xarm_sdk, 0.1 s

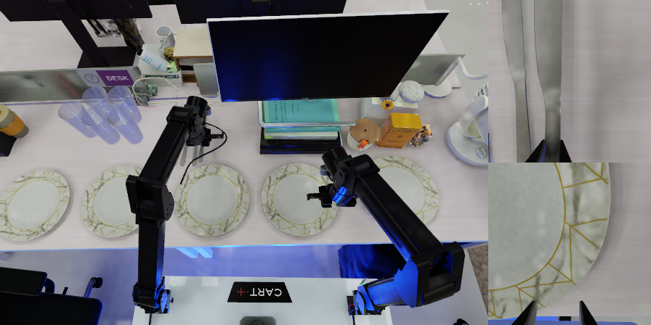R 267 -221 90, -1 -1 -100, 3 -100 1, 27. L 510 200 52, 24 0 -97, -3 -100 0, 11. Camera 7 11 927, 43 4 -90, 0 -100 -4
right.set_servo_cartesian([266.9, -221.0, 89.7, 179.4, 0.8, 1.4])
right.set_gripper_position(259)
left.set_servo_cartesian([509.6, 199.8, 52.5, -179.8, -13.8, -1.7])
left.set_gripper_position(105)

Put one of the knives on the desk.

right.set_servo_cartesian([266.9, -220.9, 89.7, 179.5, 0.9, 1.5])
right.set_gripper_position(257)
left.set_servo_cartesian([508.4, 198.0, 54.5, -179.9, -14.1, -1.8])
left.set_gripper_position(0)
